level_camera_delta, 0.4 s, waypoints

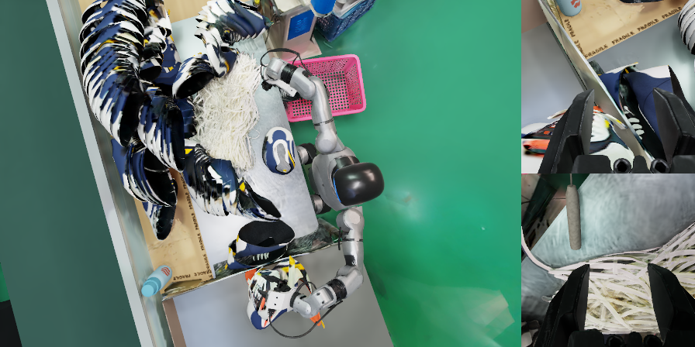R 25 1241 408, -12 99 3, -50 -4 -86, 43. L 2 1042 -327, -80 56 21, 24 -1 97, 44. Camera 1322, 0 100 4, 100 0 0

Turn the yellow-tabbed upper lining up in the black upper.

R527511524502504495501 L500500500500500500499
